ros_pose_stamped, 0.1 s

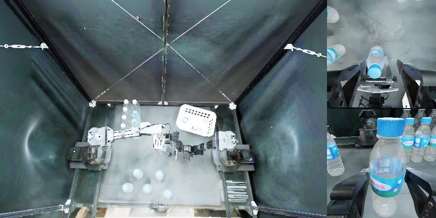R 42 7 112, 10 99 -3, 100 -10 1, 51. L 62 30 212, 0 2 -100, 100 -8 0, 57. Camera -230 13 1252, 45 -1 -90, 1 -100 2
right_pose: {position: {x: 0.0416, y: 0.0067, z: 0.1120}, orientation: {x: -0.528, y: -0.485, z: -0.519, w: 0.465}}
right_gripper: {position: 0.0511}
left_pose: {position: {x: 0.0620, y: 0.0296, z: 0.2124}, orientation: {x: -0.736, y: -0.676, z: -0.006, w: 0.007}}
left_gripper: {position: 0.0570}

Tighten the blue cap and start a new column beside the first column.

right_pose: {position: {x: 0.0481, y: 0.0146, z: 0.1166}, orientation: {x: -0.525, y: -0.480, z: -0.523, w: 0.470}}
right_gripper: {position: 0.0286}
left_pose: {position: {x: 0.0563, y: 0.0159, z: 0.2097}, orientation: {x: -0.725, y: -0.689, z: 0.000, w: 0.001}}
left_gripper: {position: 0.0575}
